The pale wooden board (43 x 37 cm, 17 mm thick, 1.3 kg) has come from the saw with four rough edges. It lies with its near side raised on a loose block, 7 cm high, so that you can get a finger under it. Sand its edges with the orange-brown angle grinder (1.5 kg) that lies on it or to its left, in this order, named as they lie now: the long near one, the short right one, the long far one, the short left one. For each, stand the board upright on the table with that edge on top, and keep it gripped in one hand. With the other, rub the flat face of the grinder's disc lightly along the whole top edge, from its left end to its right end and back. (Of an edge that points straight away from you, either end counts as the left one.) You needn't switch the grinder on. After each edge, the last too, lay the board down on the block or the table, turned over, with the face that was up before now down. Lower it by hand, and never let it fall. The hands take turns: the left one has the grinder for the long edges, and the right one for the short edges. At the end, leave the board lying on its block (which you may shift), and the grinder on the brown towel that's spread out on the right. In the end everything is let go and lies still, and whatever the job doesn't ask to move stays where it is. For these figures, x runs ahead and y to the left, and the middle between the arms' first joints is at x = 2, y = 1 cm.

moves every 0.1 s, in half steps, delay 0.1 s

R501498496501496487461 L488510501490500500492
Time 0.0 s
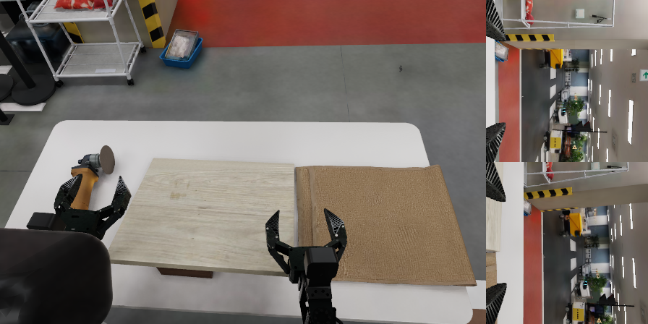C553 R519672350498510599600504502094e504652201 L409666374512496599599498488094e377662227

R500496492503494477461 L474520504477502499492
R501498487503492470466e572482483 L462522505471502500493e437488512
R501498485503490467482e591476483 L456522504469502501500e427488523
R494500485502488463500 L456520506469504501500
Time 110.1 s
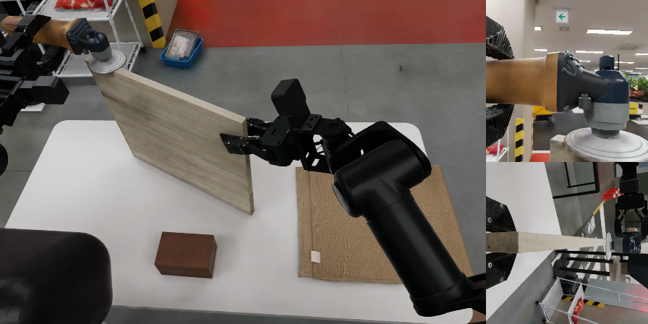C553 R479646377420536548551499586017e561635268 L388613434521498598502600501051e354646292

R503508503 L561504470500504502490
R502508502 L552500466
R502508502 L549500470
R502508502 L556502469502502502490
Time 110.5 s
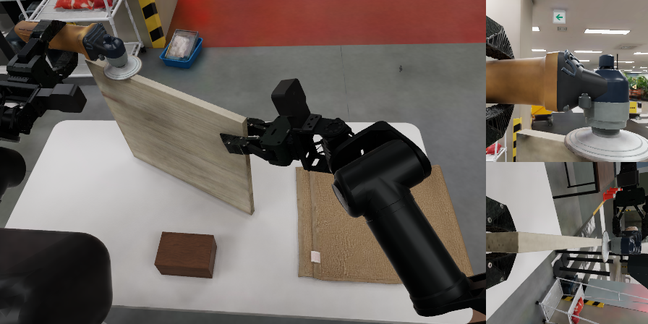C553 R479646377420536548551499586017e561635268 L397613428522498598501600501051e357649290

R502508502 L556504467
R502508502 L551502472
R502508502 L556502469500504502490
R502508502 L555502465
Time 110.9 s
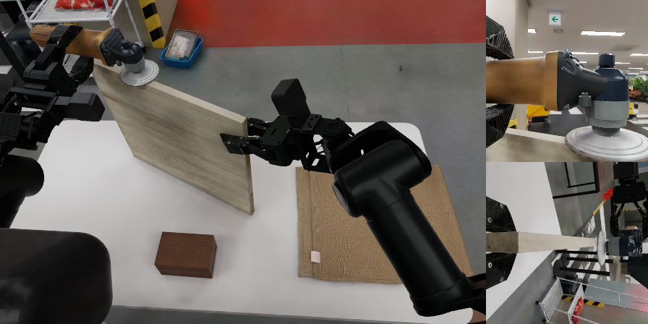C553 R479646377420536548551499586017e561635268 L409613422523498597501600502051e361652289

R502508502 L551502470
R502508502 L558504468
R502508502 L554500465503498503490
R502508502 L554500469
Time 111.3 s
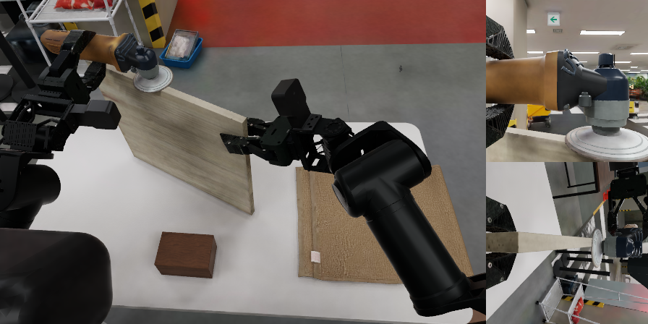C553 R479646377420536548552499586017e561635268 L418613416522497598499600503051e365655288

R502508502 L558504468
R502508502 L557504464
R502508502 L554504469
R502508502 L556502469500504502490
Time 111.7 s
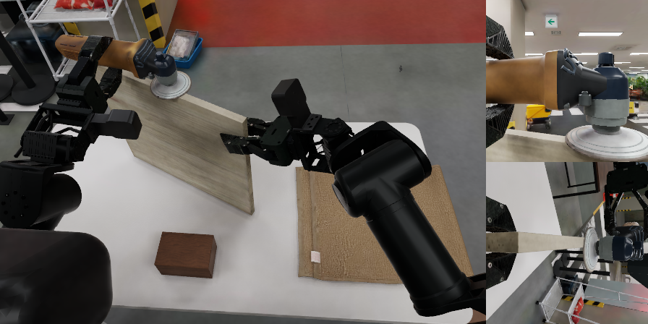C553 R479646377420536548552499586017e561635268 L428612410522497597498600503051e371657287

R502508502 L555502465
R502508502 L556502467
R502508502 L560504466e518502506
R502508502 L555500465502500502490e521500510
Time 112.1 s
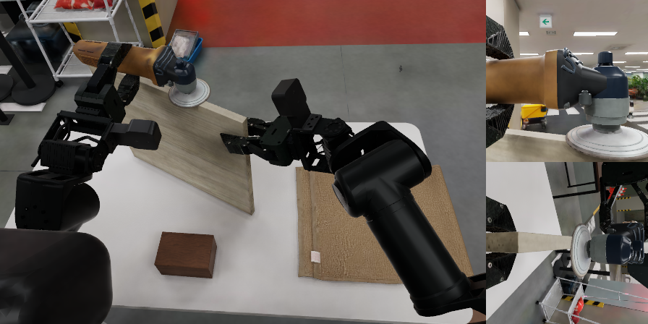C553 R479646377420536548552499586017e561635268 L438613404523497597498600503051e376659287

R502508502 L556496469
R500508502 L560500466
R500508502 L559498464500500502490
R500508502 L554500469e522496514
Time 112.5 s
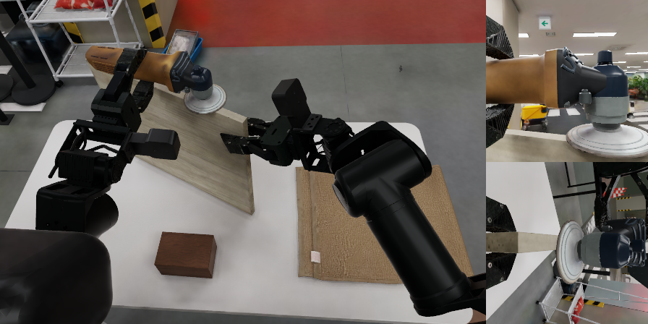C553 R479646377420536548552499586017e561635268 L448612398523497597496600504051e381659288

R500508502 L551500472502500502490e519492518
R500508502 L558498466
R500508502 L552498469
R500508502 L542502476
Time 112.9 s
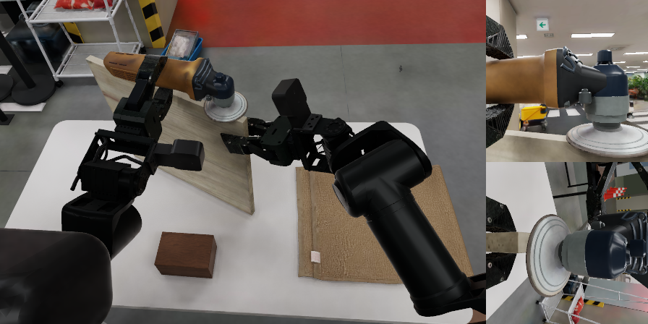C553 R479646377420536548552499586017e561635268 L458612392523497597496600504051e386659290

R500508502 L534500478501498504490e515490519
R500508502 L513500493e488484527
R500508502 L486498511
R500508502 L451500528502498500490
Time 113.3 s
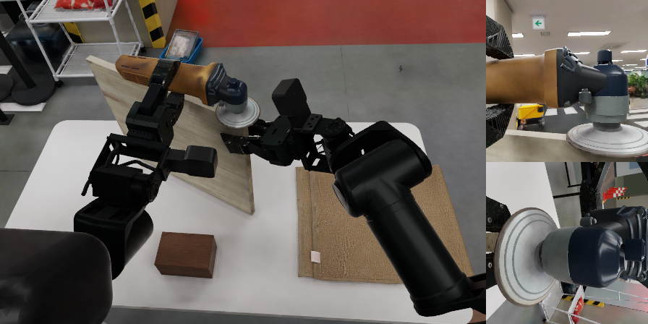C553 R479646377420536548552499586017e561635268 L462612390524498597494600504051e387657293

R500508502 L432502536
R500508502 L447498527e455488508
R500508502 L452496523e457486508
R500508502 L448496531
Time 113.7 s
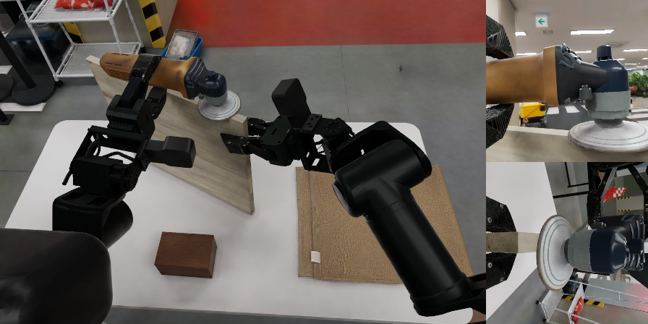C553 R479646377420536548552499586017e561635268 L453614396524498597495600503052e378655294

R500508502 L449494526
R502508502 L441496530502496500490
R502508502 L444496531
R500508502 L445494527504496499490
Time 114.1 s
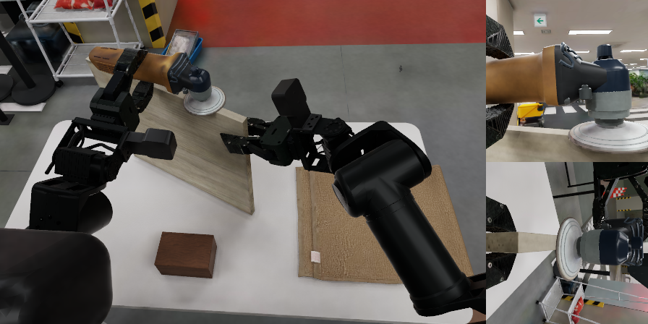C553 R479646377420536548552499586017e561635268 L444614401526498597495600503052e370653294

R502508502 L443496529504494499490
R502508502 L444498531
R502508502 L447498529
R502508502 L441498530502496500490
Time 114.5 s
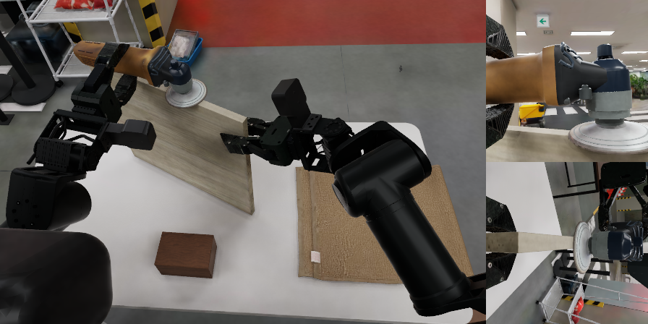C553 R479646377420536548552499586017e561635268 L434614407525498597496600503052e363650293

R502508502 L440500534
R502508502 L441496530
R502508502 L437498531502494500490
R502508502 L440500534
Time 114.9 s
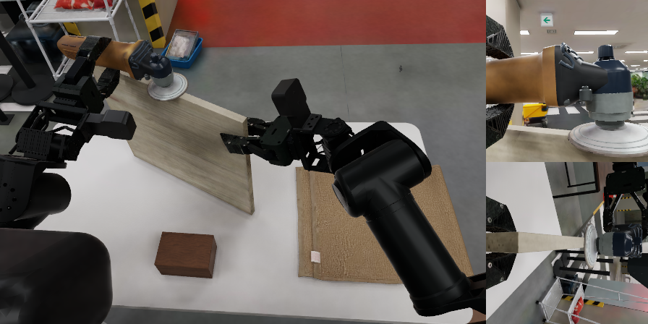C553 R479646377420536548552499586017e561635268 L425614413525498597497600503052e357648292

R502508502 L443498529
R502508502 L435500531500492500490
R502508502 L436500535
R502508502 L443498529
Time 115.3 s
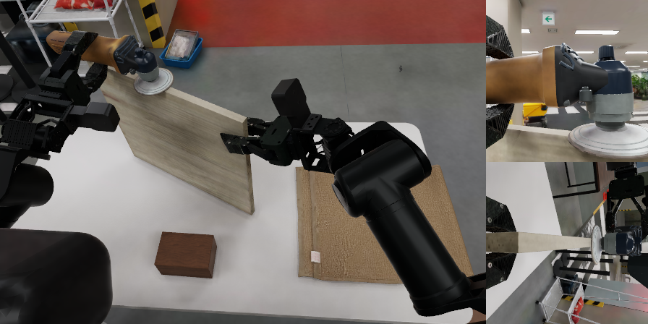C553 R479646377420536548552499586017e561635268 L416614418525498597498600502052e352645292

R502508502 L434500534502494502490
R502508502 L433502538
R502508502 L437500531
R502508502 L430500535500492500490
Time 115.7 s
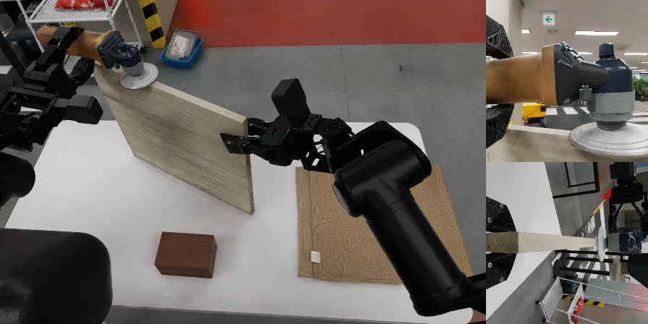C553 R479646377420536548552499586017e561635268 L406614424525498597499600503052e348642291

R502508502 L433500538
R502508502 L438498533
R502508502 L430498535502494502490
R502508500 L432498536
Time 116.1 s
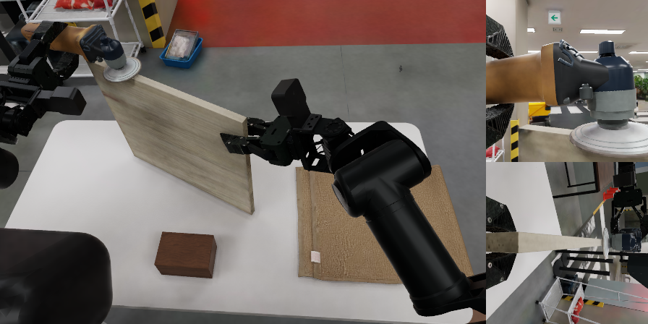C553 R479646377420536548552499586017e561635268 L397615430525498597499600502052e346640292

R502508500 L437498531
R502508502 L431500532500492500490
R502508502 L440500532
R502508502 L437498531
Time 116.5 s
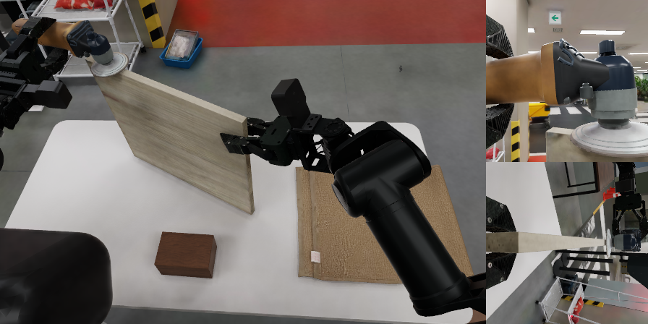C553 R479646377420536548552499586017e561635268 L388615435525498597500600503052e344637293

R502508502 L447500520
R502508502 L458500516
R502508502 L465500516
R502508502 L459500518500496498490
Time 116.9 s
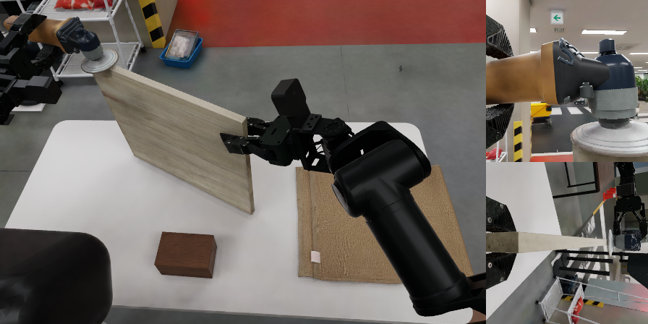C553 R479646377420536548552499586017e561635268 L383615439525498597499600503052e343635294

R502508502 L462500515
R502508502 L468498513
R502508502 L470496511
R502508502 L470496511
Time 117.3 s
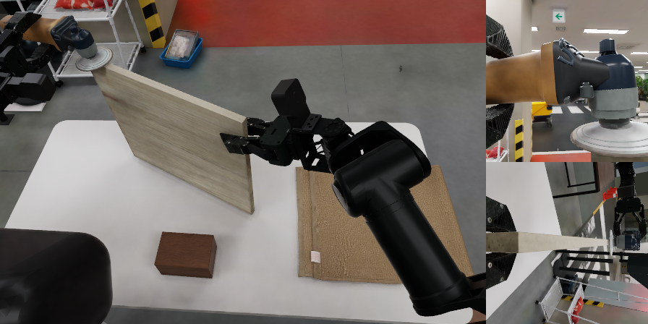C553 R479646377420536548552499586017e561635268 L378616441524498597500600502052e343634295

R502508502 L472496511
R502508502 L474496510
R502508500 L481496506
R502508500 L486496503
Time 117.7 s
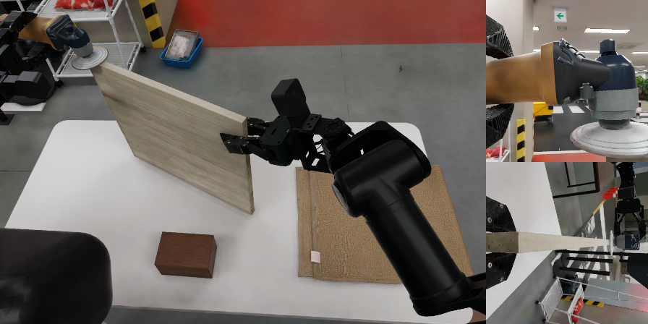C553 R479646377420536548552499586017e561635268 L375616443524498597500600502052e343633296

R502508502 L488496503
R502508502 L488496503
R502508502 L492496502
R502508502 L494498501
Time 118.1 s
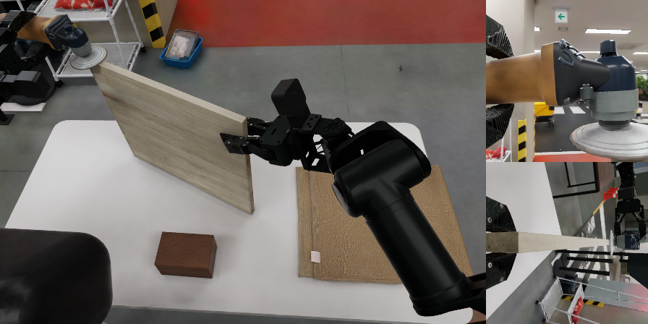C553 R479646377420536548552499586017e561635268 L374616443523498597500600502052e343632296

R502508502 L496498501
R502508500
R502508500
R502508502
R502508502 L496470493
R502508502 L493442485
R502508502 L497442486
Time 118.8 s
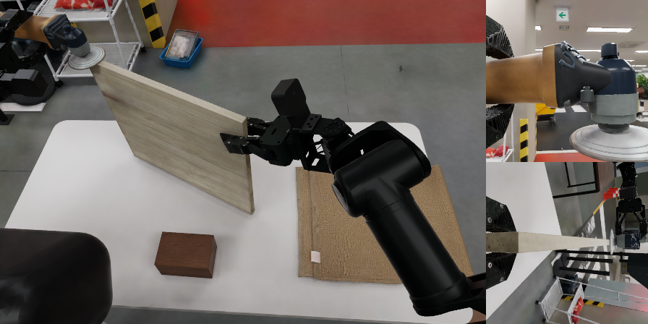C553 R479646377420536548552499586017e561635268 L373613442522499597500600501051e342632295

R495496505492508502490 L519462467502512500490
R488484509484512502490 L539488446498520500490
R483476508486510501490 L541498445498520502490
R485468514489510505490 L539512448498520500490
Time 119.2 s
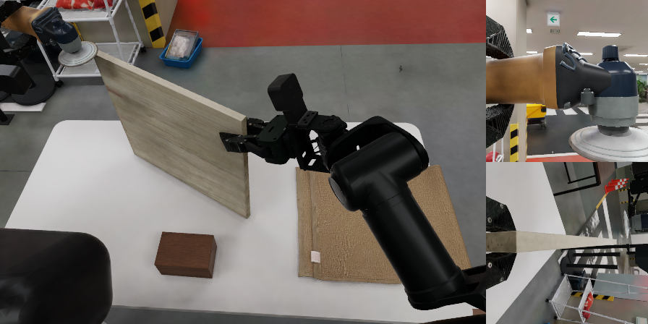C553 R479646378423540550557507582017e559636271 L376606435530498595500600502051e337630291

R488468517485512507490 L541524445498520500490
R490468521484512510490 L544528443498520500490
R497468533480514511490 L547528444498522500490
R504470542476516514490 L543526445500522500490
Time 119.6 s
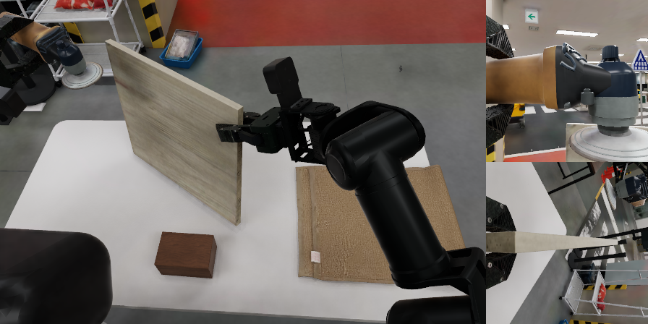C553 R477644382426544551564521574017e554636279 L385610424544499590499600501051e333629285

R510472545475516516490 L541526445498520498490
R515476548475516516490 L542528443498520498490
R509478531488510509490 L528516463500514498490
R512482524488510509490e502480518 L528518463498514498490
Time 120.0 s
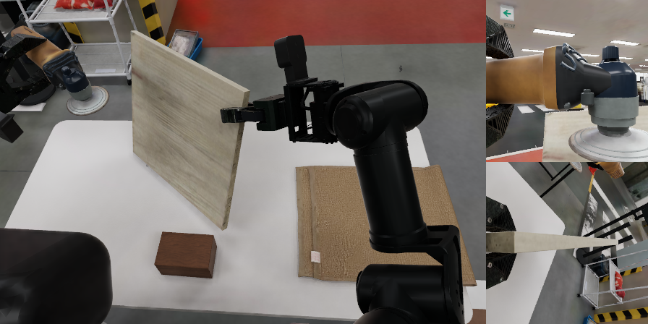C553 R480642389428548550569540561017e547635290 L393614414556499583499600501051e329627279

R518486527483516514490e502478518 L534522453498518498490
R517486521488512511490 L532520460498516498490
R515488513488514511490 L531520458498516498490
R518490508484520512490 L536520451498518498490
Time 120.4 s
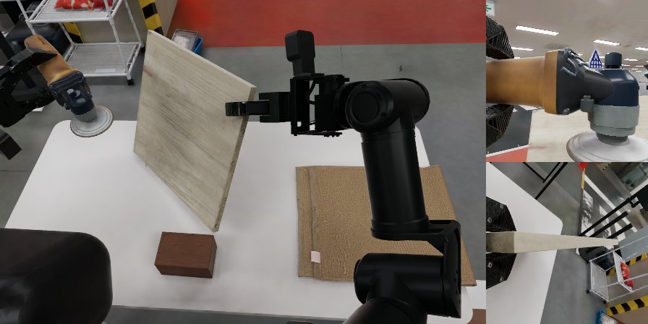C553 R482643392429549550570551549017e546633292 L398618406564500577499600501050e328626277

R516490507490516510490e511498493 L532520460498514498490
R518496498490518510490e527502473 L531520458497514497490
R520502489487522513490 L535522449497518497490
R513500493490516510490 L533520457498516498490
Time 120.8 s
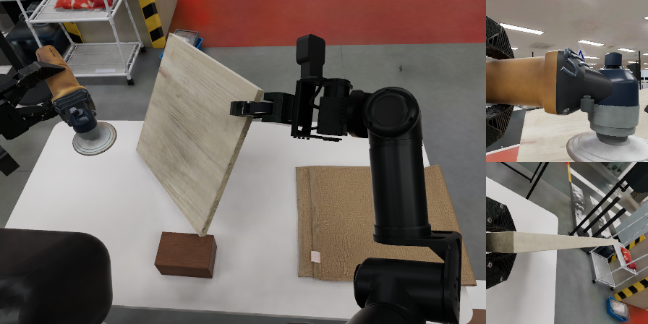C553 R485644390432550554572561533017e546635290 L404621398572501569498600501050e326625275

R511500483492518510490 L533520457497516497490
R510504471491524512490e517534439 L538524450495520497490
R507504478492518510490e517524449 L531526458496516499490
R505504470494518510490 L528524461496514499490
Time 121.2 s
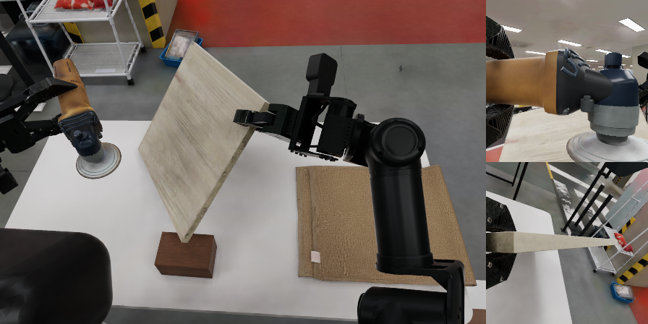C553 R487647386436550559570569517017e547642281 L412625388580501560498600501050e326625274

R505508458492526512490 L534524451495518497490
R505506468494520510490 L533524455495516497490
R502508465494520512490 L530526460495514497490
R501514451493526514490 L536522451497518495490
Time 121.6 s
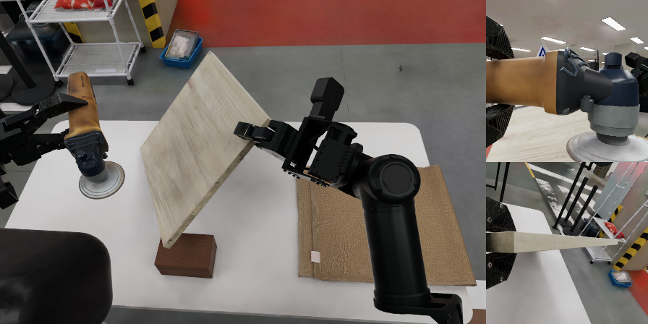C553 R488650379441549564566575503017e545649269 L417628380586503551497600500050e326625274

R499510461496520511490 L533520455495516497490
R496510458496518509490 L530518460495514497490
R494516446495524513490 L536518453497518497490
R496512456496520511490 L535518455495516497490
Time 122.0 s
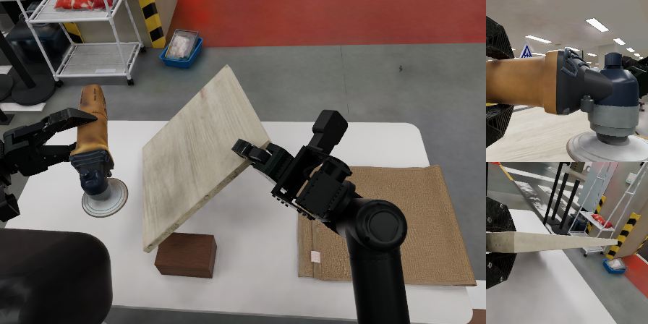C553 R487654370448548570559580489017e538657254 L424632372591503541496600500050e327627274

R494514454496520511490 L532516460495514495490
R489520445497524513490 L535516455497518497490
R491518451497520513490e468502407 L534518453495518497490
R489520451497520513490e480490404 L532516460495514495490
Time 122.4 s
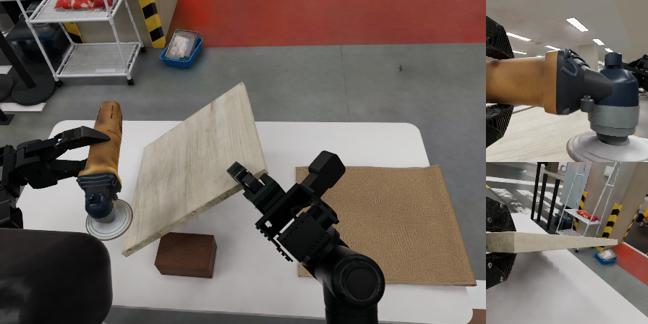C553 R484659359454546576548585478017e526662236 L430636363595504530496600500050e329629275

R481526445499522513490 L533516457495516495490
R480524447499520513490 L534518453495516495490
R482528449497520515490e465468403 L533514457495516497490
R480534447500520516490e475456401 L535514455495516497490
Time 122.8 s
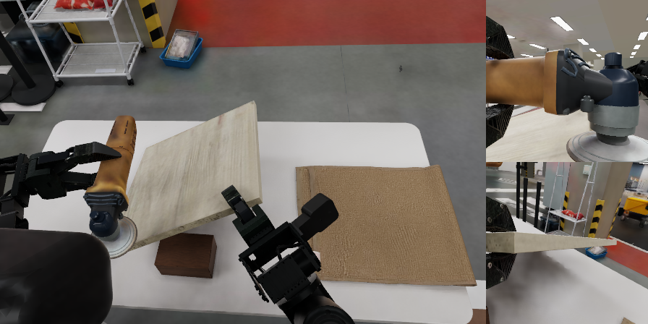C553 R481665350462543582537588471017e517659216 L436640355598504520496600499050e331631277

R475536444499518515490 L536514451495518497490
R475538446500518516490 L534516453495516497490
R476544450502516518490e478448429 L534514453495516495490
R476550450502516518490e497450441 L534516453495516497490
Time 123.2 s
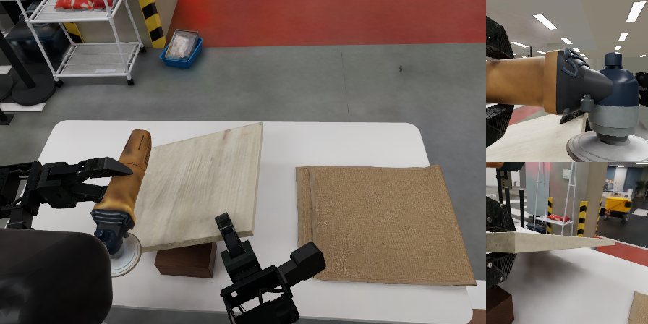C553 R477673339469538587523592468017e509650198 L442644347599505509495600499050e333634279

R483530469500508510490 L525508466495512497490
R488534474503506512490 L523508468495512495490
R487550470507508513490e514482482 L530512460495514495490
R486556466506510515490e522486489 L534514453493516495490
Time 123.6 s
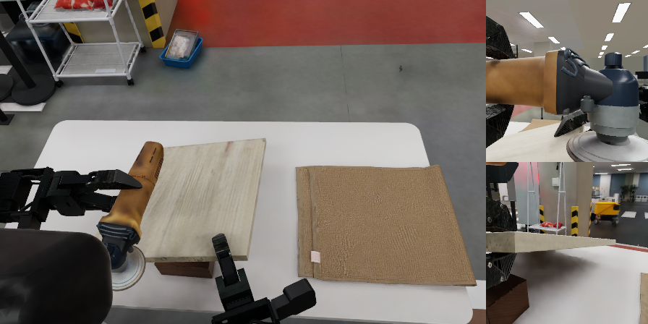C553 R474682332473533590512594469017e509643191 L446647341600505500495600500050e336636281

R491536478502506510490 L525504466493512495490
R497532486504502507490 L520504473495508497490
R500534492506502507490e534508513 L518506473495508497490
R501534494505502505490e543510517 L520506469495510497490
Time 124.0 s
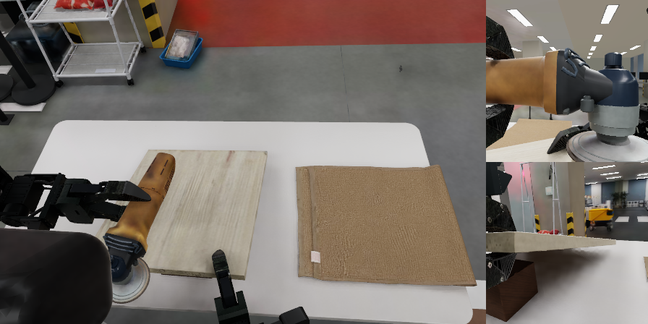C553 R473690328474527593503596473017e512642190 L450649335600505494495600499050e338638282

R499524496505500503490 L518502471495510497490
R500520498 L515502478495506497490
R500516498503500503490 L512500481495506497490
R500514498e526508515 L512500481495506497490
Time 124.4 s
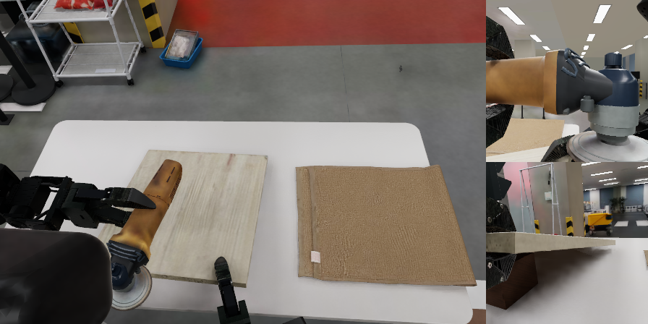C553 R473696327474524594500597476017e517643192 L453650332599505489495600499050e340639283

R500512498502500502490e530508516 L512500481495506497490
R500512498 L512502481495504497490
R500512498503500503490 L512502481495504497490
R500508500 L510498481493504495490
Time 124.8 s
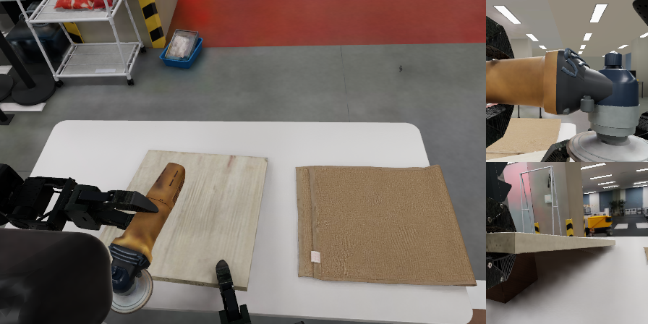C553 R474698326474521594499597478017e521644194 L454651331599506488494600500050e340640284

R500506500 L509496484493504495490
R500506500e512502506 L507496486495504495490
R500506500e512502506 L506494488495502495490
R498504500 L506494490495502497490
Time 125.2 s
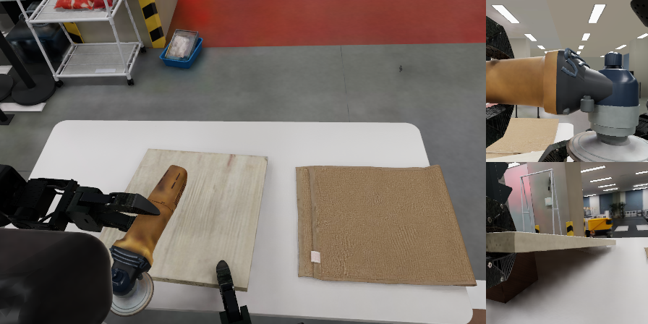C553 R474698326474520594498598479017e521644195 L454651330599506486494600499050e341640284

R498504500 L504492491495502495490
R500504498 L504498491
R500504498 L503500493
R500504500
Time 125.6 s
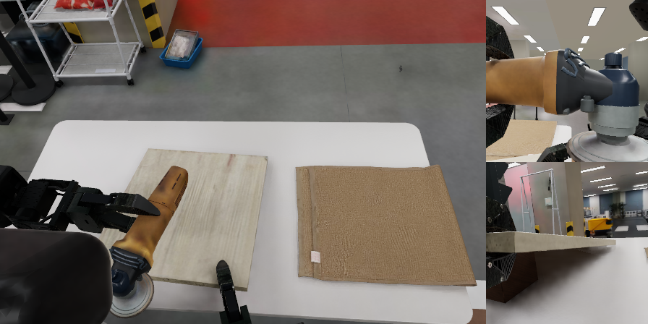C553 R474698326474520594498598479017e522644195 L455651329599504486496600498050e341640284

R500504500
R500504498
R500504498
R500504500
R500504500
R500504500
R500504500498500500534
R500504498498500500534
R500504500498500500528
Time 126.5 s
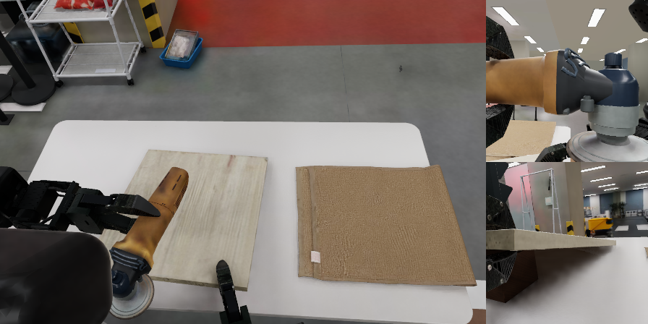C553 R473699326473521594498598478030e522644195 L455651329599503486496600497050e341641284

R500498502500502500511
hold
hold
hold
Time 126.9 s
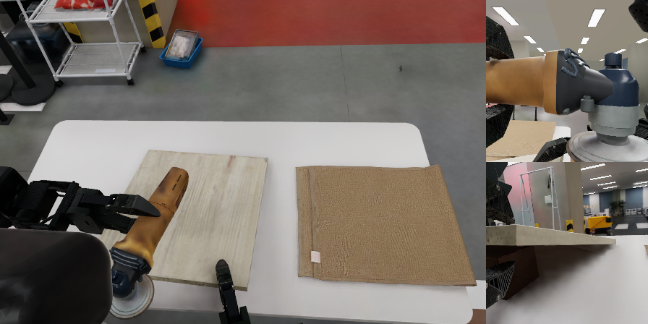C553 R473699326474521594498597477049e522644195 L455651329599503486496600497050e341641284

hold
R531500501
R560500503
R556502502
R556498502503498495500
R564496502503498493500
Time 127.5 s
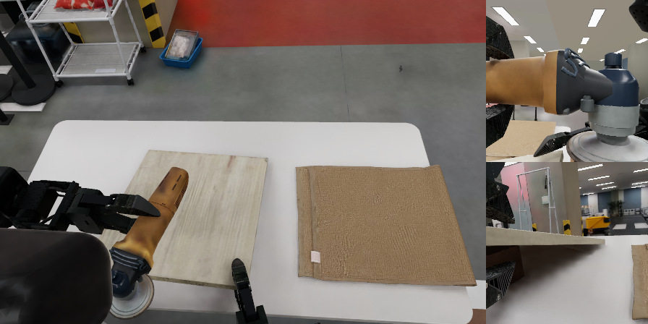C553 R483699326474521594498597478049e528642195 L455651329599503486496600497050e341641284

R577496503504498491500
R545496500503498495500
R527492500509496484500
R516482500514492472500
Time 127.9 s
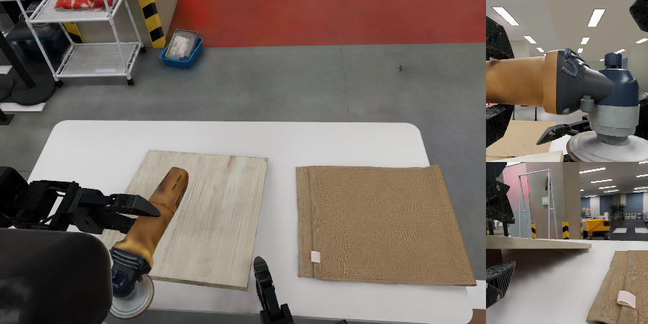C553 R494698327473519594504598481049e535639196 L455651329599503486496600497050e341641284

R513480503515492468500
R503476503517492467500
R498474502518492469500
R496476501518492469500
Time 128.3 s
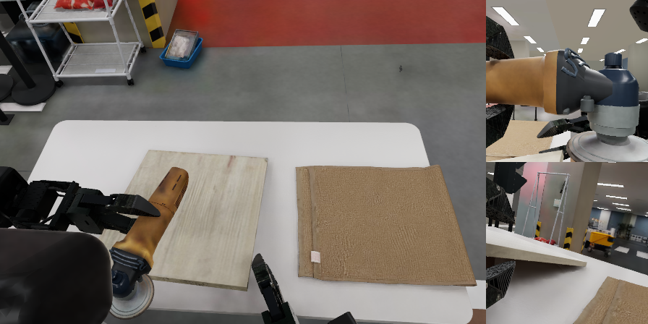C553 R495693327472514595528596494049e537638196 L455651329599503486496600497050e341641284

R496476501518492469500
R494478501516492470500
R497478503516492470536
R497476503518492469536
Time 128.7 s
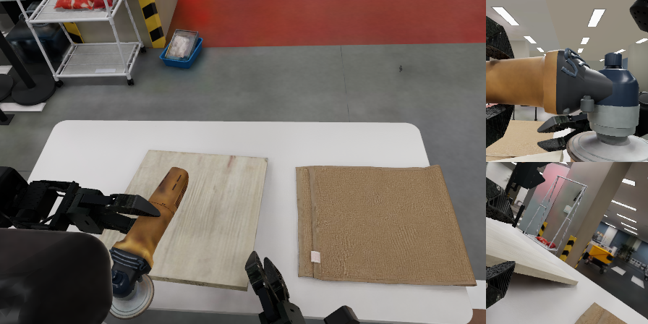C553 R494688328469509595549587508053e538638196 L455651329599503486496600497050e341641284

R497476503517490467526e500500498
R499478504517492467510
R501474504518494469500
R500476502518492469500
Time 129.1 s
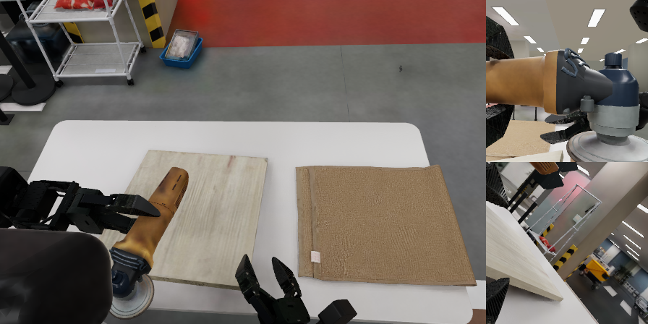C553 R493683328464505593567570522085e538638196 L455651329599503486496600497050e341641284

R501476504517492467500
R501476504517492467500
R497474505518492469500
R497476505520492469500
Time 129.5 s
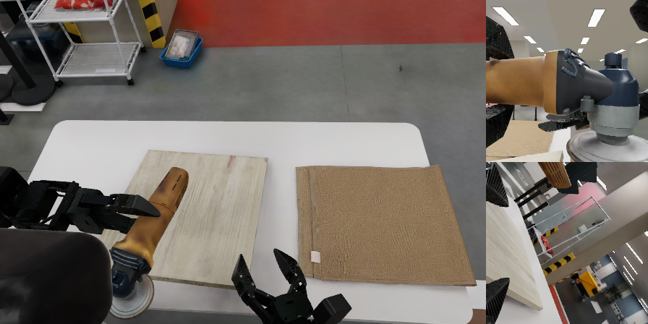C553 R493678329459502591580549534085e540637197 L455651329599503486496600497050e341641284

R497476505520490471500
R497478505520492471500
R495478505522492470500
R495480505522492470500
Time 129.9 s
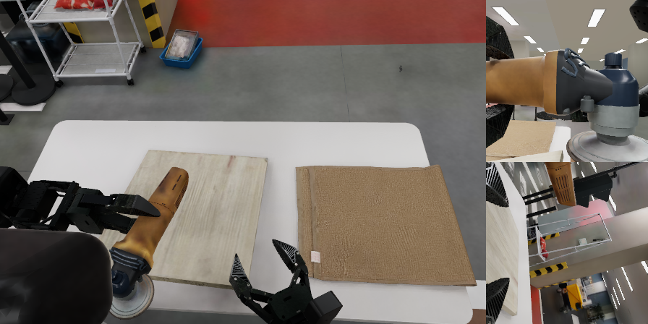C553 R491673329453498588586524546085e542637199 L455651329599503486496600497050e341641284

R493480506522490470500
R493480506522490472500
R491482506522490472500
R491482506524490472500
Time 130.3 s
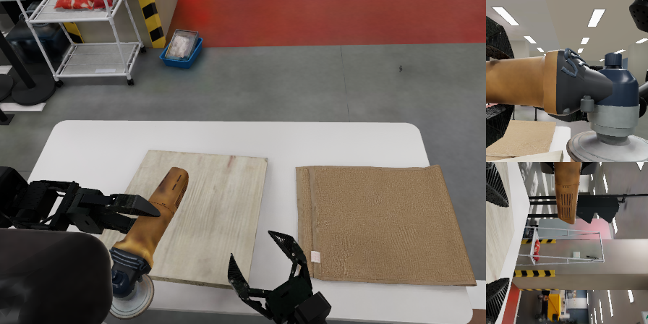C553 R488669330446495584584498554085e544638202 L455651329599503486496600497050e341641284

R489482507525490474500
R489484507525488476500
R487484505525488476500
R487484507527488475500
